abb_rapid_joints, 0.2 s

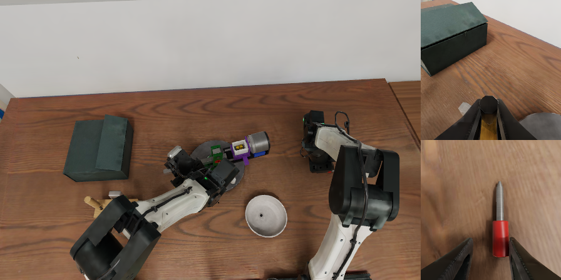R joints -11 122 77 -42 31 88, 364 -413 26, -6 -52 -85, -99 17 -3, 36. L joints -46 113 67 -31 -65 -80, 368 91 116, 72 56 -41, 64 -77 8, 15. Camera 55 -3 819, 48 -3 -88, -6 -100 -1
T_ROB_R: MoveAbsJ [-11.4,121.7,77.4,-42.2,31.1,87.7], vmax, fine, tool0;
T_ROB_R: g_MoveTo 36.0;
T_ROB_L: MoveAbsJ [-45.6,113.1,66.8,-30.5,-65.1,-80.0], vmax, fine, tool0;
T_ROB_L: g_MoveTo 15.0;

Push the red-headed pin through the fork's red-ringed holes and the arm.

T_ROB_R: MoveAbsJ [-11.7,121.9,75.7,-41.7,30.8,86.2], vmax, fine, tool0;
T_ROB_R: g_MoveTo 35.7;
T_ROB_L: MoveAbsJ [-45.2,112.8,66.3,-30.8,-64.7,-80.5], vmax, fine, tool0;
T_ROB_L: g_MoveTo 0.0;
